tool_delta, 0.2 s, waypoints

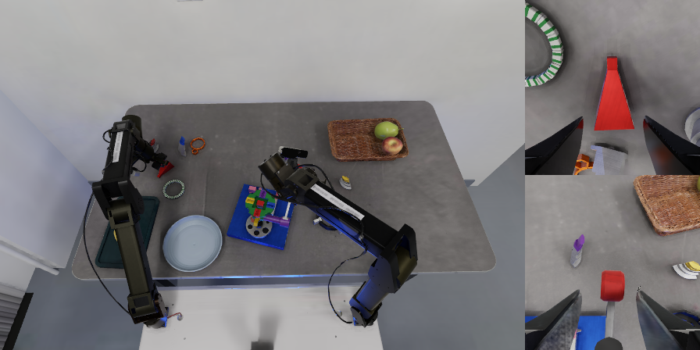R 82 758 491, 21 66 72, 96 -1 -27, 43. L -419 913 642, 10 97 22, -87 -2 50, 47. Camera 986, -2 85 53, 100 3 0

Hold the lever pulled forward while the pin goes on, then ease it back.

R499501508501499500501 L503498502501501500500
